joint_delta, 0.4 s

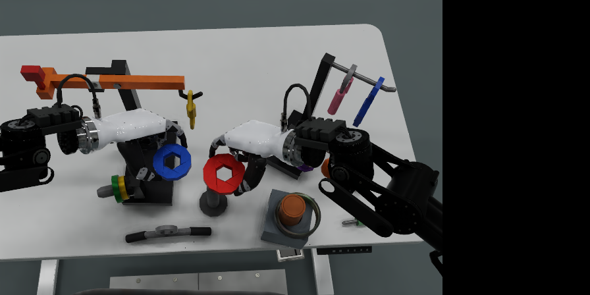R joints 47 -40 40 99 -85 40 -11, 373 -76 177, -38 70 -60, 87 49 1, 77, tips -69 98 190, -71 191 201, -73 119 151, -92 124 140, -112 128 130. L joints -82 34 9 -83 58 -10 -8, 394 23 204, -50 -62 -60, 78 -63 0, 68, tips 48 98 184, 50 198 193, 53 127 144, 74 131 135, 95 135 126. Camera 82 -48 894, 44 -3 -90, -7 -100 0

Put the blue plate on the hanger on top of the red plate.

R505544486488494491473454t500500500i500500500 L493529503506506482475455t500500500r500500500
